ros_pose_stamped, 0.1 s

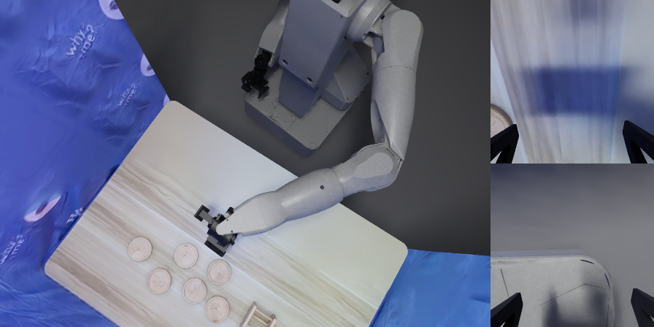R 156 -195 -403, 38 1 -93, 0 -100 -1, 89. L 769 186 73, 0 0 -100, -100 -6 0, 89. Base. Camera 740 236 1091, -17 -14 -97, -63 77 0
right_pose: {position: {x: 0.1561, y: -0.1951, z: -0.4030}, orientation: {x: -0.981, y: 0.002, z: -0.194, w: 0.004}}
right_gripper: {position: 0.0890}
left_pose: {position: {x: 0.7693, y: 0.1862, z: 0.0732}, orientation: {x: -0.728, y: 0.686, z: 0.000, w: 0.002}}
left_gripper: {position: 0.0891}
base: {forward: 0.0000, left: 0.0000, turn_left: 0.000}

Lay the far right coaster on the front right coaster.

right_pose: {position: {x: 0.1563, y: -0.1951, z: -0.4029}, orientation: {x: -0.981, y: 0.003, z: -0.195, w: 0.004}}
left_pose: {position: {x: 0.7693, y: 0.1862, z: 0.0732}, orientation: {x: -0.727, y: 0.686, z: 0.000, w: 0.003}}
base: {forward: 0.0104, left: 0.0001, turn_left: -0.009}
